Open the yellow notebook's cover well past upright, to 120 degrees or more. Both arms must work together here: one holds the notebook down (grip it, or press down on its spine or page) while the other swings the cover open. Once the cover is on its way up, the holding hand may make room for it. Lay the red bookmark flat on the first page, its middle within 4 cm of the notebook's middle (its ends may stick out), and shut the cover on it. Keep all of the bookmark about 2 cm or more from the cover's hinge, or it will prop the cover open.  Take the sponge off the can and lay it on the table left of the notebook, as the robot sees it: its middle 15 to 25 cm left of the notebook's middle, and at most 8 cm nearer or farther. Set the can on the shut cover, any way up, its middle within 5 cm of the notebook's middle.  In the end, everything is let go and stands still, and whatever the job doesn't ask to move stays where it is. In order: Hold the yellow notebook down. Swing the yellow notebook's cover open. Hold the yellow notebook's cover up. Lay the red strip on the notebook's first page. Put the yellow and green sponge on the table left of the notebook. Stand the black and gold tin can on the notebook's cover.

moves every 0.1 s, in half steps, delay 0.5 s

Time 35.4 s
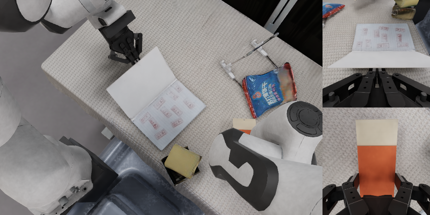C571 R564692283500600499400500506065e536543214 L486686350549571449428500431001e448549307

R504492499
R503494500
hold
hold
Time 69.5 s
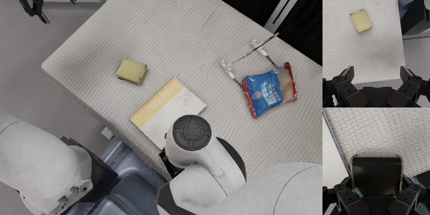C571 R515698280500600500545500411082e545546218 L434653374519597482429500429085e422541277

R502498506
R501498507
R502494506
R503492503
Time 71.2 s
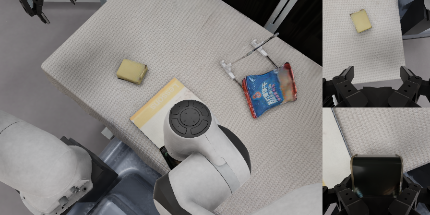C571 R515686284501600499545498411082e554546208 L434653374519597482429500429085e422541277

R493540597
R496554561
R498566535493502501490
R499562517491502502490
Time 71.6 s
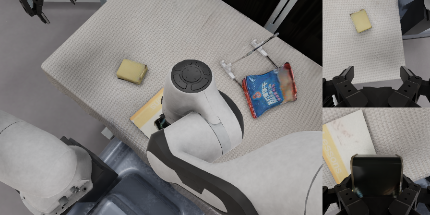C571 R511685303498600500544501410082e552549221 L434653374519597482429500429085e422541277

R501554510493502501490
R501542510
R502532512
R502526512
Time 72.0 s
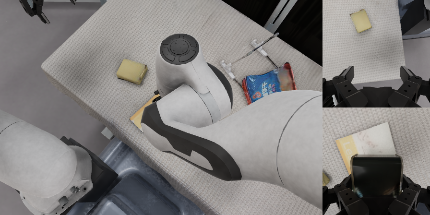C571 R510686317501600503545502411082e550553231 L434653374519597482429500429085e422541277

R503522510
R504520507499502496514
R504520507
R504520507
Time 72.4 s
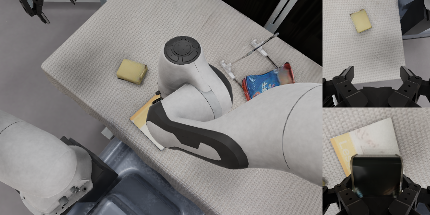C571 R510692318498600500545501411082e554557236 L434653374519597482429500429085e422541277

R504520507
R504522505
R504522502
R501520502
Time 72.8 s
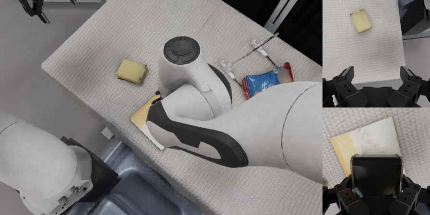C571 R510693318498600500545501411083e554557237 L434653374519597482429500429085e422541277

R500514500
R500506500
hold
R501494502
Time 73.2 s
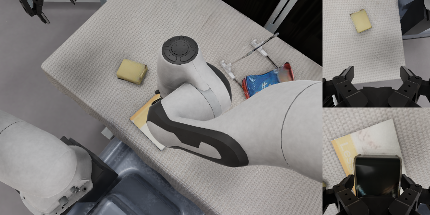C571 R510693319500600501544501410085e554558238 L434653374519597482429500429085e422541277

R501492502
R501492502
R501492502
R501492502
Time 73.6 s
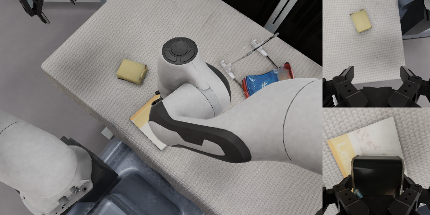C571 R510696319499600499544499410085e556560240 L434653374519597482429500429085e422541277

R501492502
R502494499
R502494499
R503496497
R503496497
R503498495
R503500495
R502502493
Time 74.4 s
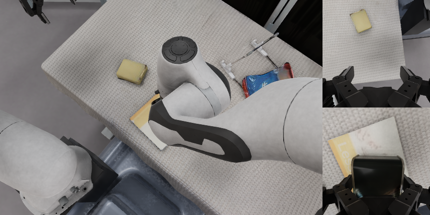C571 R510695319499600499544500410085e556560240 L434653374519597482429500429085e422541277

R501498492
R501494489
R501482486
R501470486
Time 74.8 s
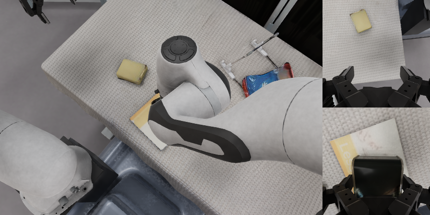C571 R510695320500600500544500410085e556560240 L434653374519597482429500429085e422541277

R504454486
R505440488
R505418488
R505400488
